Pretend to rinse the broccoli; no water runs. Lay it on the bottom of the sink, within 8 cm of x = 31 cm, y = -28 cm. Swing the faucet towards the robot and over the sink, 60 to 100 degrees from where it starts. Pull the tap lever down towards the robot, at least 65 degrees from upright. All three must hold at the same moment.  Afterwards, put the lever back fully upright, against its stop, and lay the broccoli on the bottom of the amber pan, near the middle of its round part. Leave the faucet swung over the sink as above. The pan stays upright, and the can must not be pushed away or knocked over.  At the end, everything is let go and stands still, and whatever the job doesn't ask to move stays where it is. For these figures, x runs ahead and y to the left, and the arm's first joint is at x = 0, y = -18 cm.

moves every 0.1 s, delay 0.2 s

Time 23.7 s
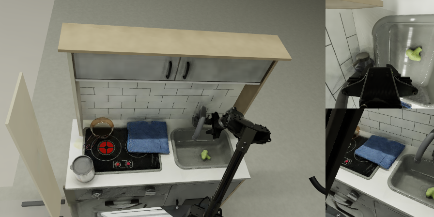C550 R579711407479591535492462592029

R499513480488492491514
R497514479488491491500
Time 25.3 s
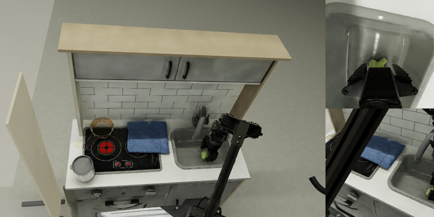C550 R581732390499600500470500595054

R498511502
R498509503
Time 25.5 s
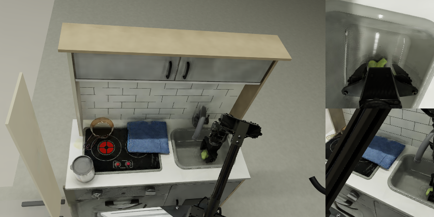C550 R581733389499600499470500595054

R498506504
R498504504
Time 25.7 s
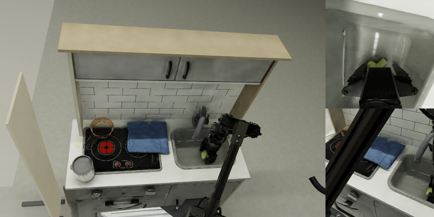C550 R581735389499600499470501595054

R499503504
R499502504
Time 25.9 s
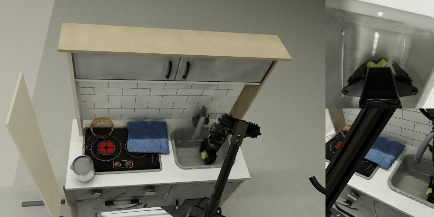C550 R581735389499600499470501595054

R498503504
R498502503
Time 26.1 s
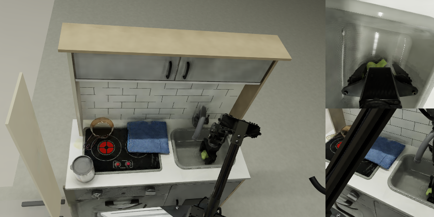C550 R581735389499600500470500595054

R499502501
hold
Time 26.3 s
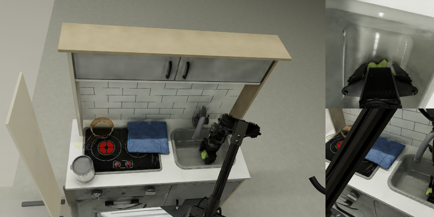C550 R581736390499600500469500595054

hold
hold
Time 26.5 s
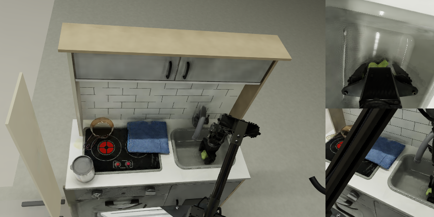C550 R580736390500600500469500595054

R500500500500500500460
R500500500500500500460
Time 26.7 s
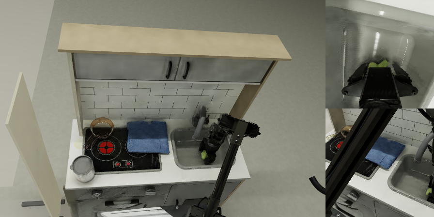C550 R580736390500600500469500595054

R500500500500500500460
R500500500500500500463
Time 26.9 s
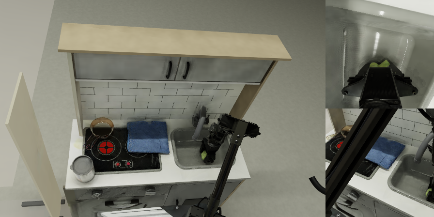C550 R580736390500600500469500595038

R500500500500500500463
R500500500500500500463
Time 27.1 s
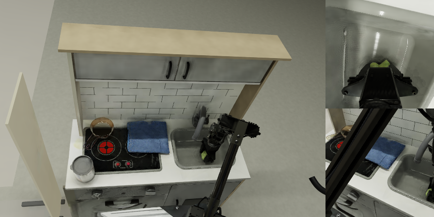C550 R580736390500600500469500595037

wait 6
R500485496500496500490
R501470491501492499490
R499455483502487499490
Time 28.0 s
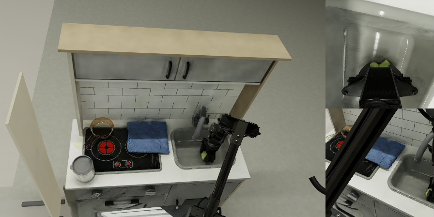C550 R580735390500600501467499594037

R497445476502484500490
R488449467502484500490
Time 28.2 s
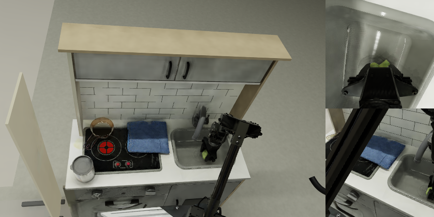C550 R580728387500600502458498591037

R481457461503485500490
R475468468502486500490
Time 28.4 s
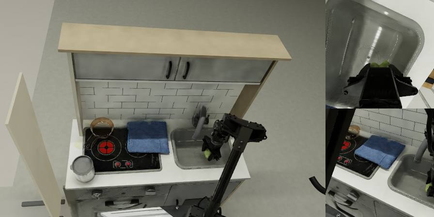C550 R578718381500600503447497585037

R470475481502487499490
R467479486502486500490
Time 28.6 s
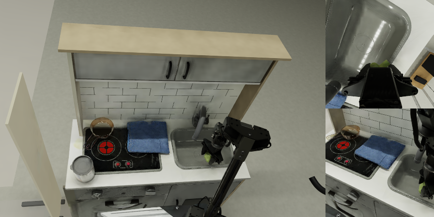C550 R574712373500600504439497579037

R477487489501490500490
R476489497501491500490
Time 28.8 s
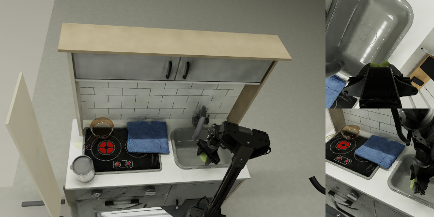C550 R568708372500600506432496573037

R469490502500490500490
R462488503500487500490
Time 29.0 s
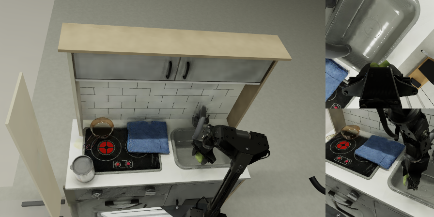C550 R564707371500600507428495569037

R473491502501490500490
R473492506502491500490
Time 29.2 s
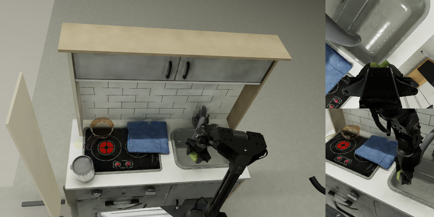C550 R557706371499600505423496563037

R469493509501491500490
R463493510501488500490
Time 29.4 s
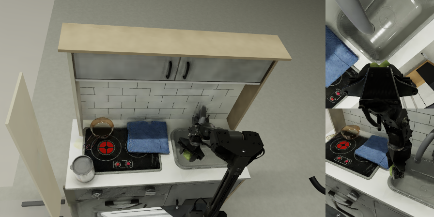C550 R552704372498600507420495559037

R473495506500491500490
R474499505499492499490
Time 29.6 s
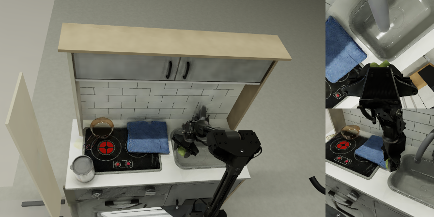C550 R545702375497599510415492553037

R470500508499492499490
R465500509499490499490
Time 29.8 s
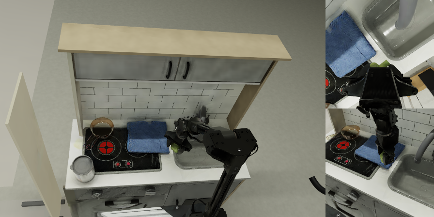C550 R541702376497599510413492549037

R475501504499493499490
R475502505499493499490
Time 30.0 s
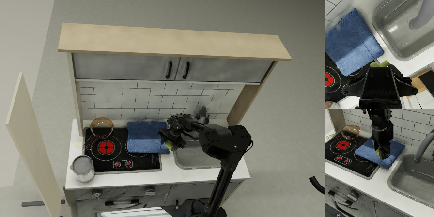C550 R534702379496599510410492543037

R471501508499491499490
R465501510500489499490
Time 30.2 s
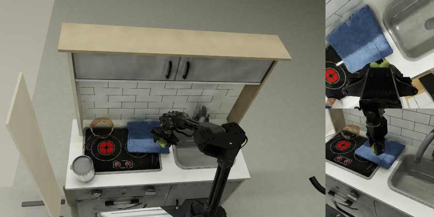C550 R529702380496599510408492539037

R475502505499492499490
R476502505499492499490
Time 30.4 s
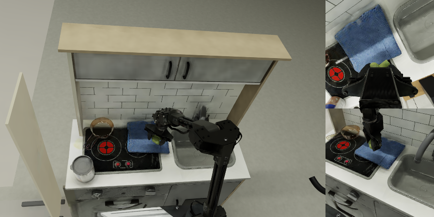C550 R522701383495599511406491533037

R472502508499491498490
R466502510500489498490
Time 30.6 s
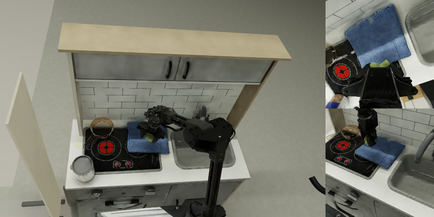C550 R518702385494599511405491529037

R475502505500492499490
R476503505499492499490
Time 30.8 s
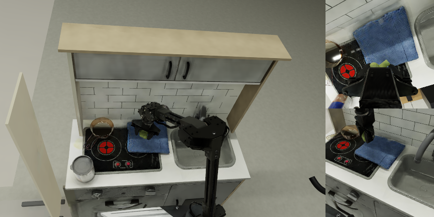C550 R511702387494599512403492523037

R472502509499490498490
R467502510500489498490
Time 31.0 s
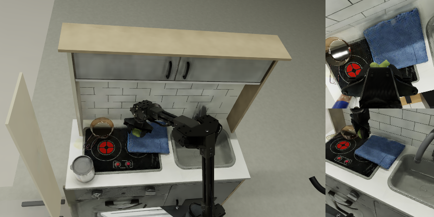C550 R506702389494599512402491518037

R476503505500491498490
R476503505500491498490
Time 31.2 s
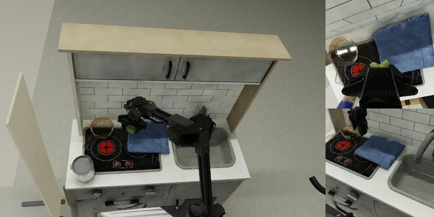C550 R499702392493599512401491512037

R472502509499490498490
R467502511500489499490
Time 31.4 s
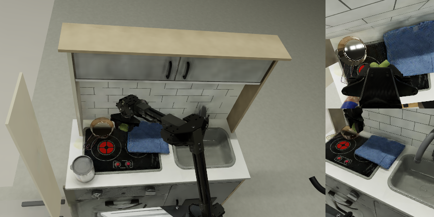C550 R495702393493599512401492506037

R477504505500492499490
R479511504499492498490
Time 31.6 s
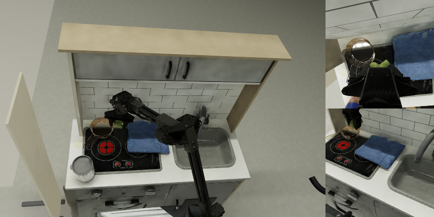C550 R488701396491599513400491499037

R476516508499491498490
R475519510500491498490
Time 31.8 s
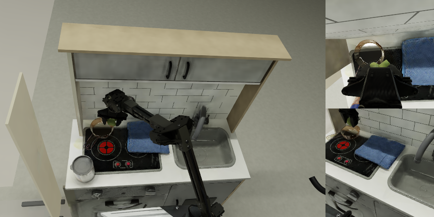C550 R483702397491599513401492494037

R487514503499494498490
R496516500499498498490
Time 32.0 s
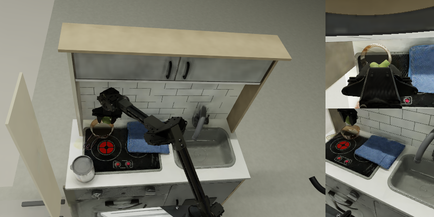C550 R478705400490599513401492488037

R499517501
R499518502
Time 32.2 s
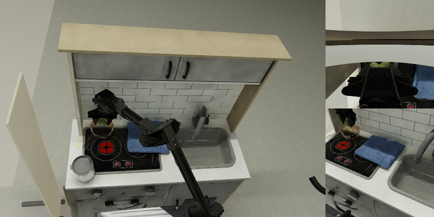C550 R476708400490599513401492486037

R500516502
R500512502
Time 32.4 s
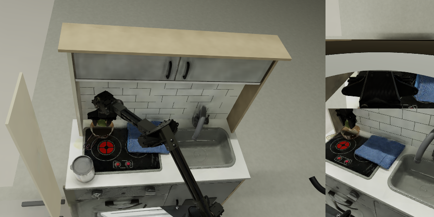C550 R476712400492599511401493486037

R500506502
R500505502
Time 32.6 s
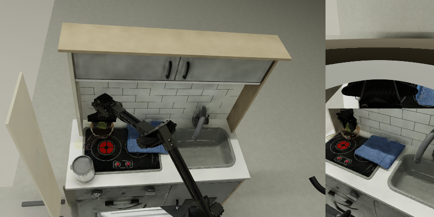C550 R476715400492599511401493486037

R500506502
R500507502
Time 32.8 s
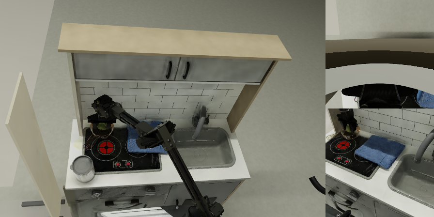C550 R476716400492599511401493486037

R501508501
R501507502
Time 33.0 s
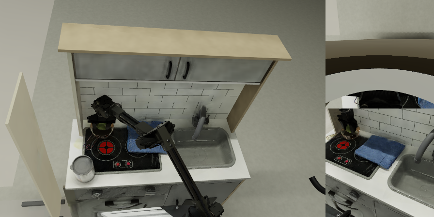C550 R475717400492599511401493486037

R501504502
hold
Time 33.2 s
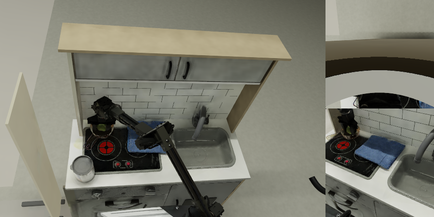C550 R475719400492599511401493486037

hold
hold
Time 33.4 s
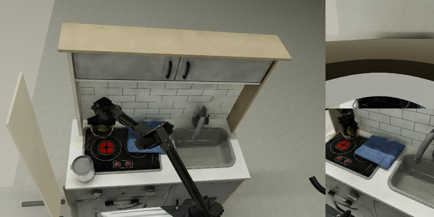C550 R475719400492599511401494486037

hold
hold
hold
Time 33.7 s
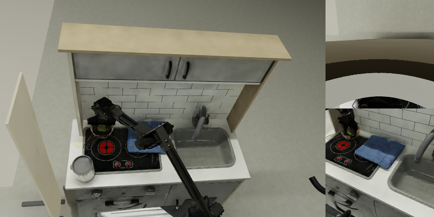C550 R475719400492599511401494486037

R501500500500500500514
R500500500500500500513
R500499500500500500510
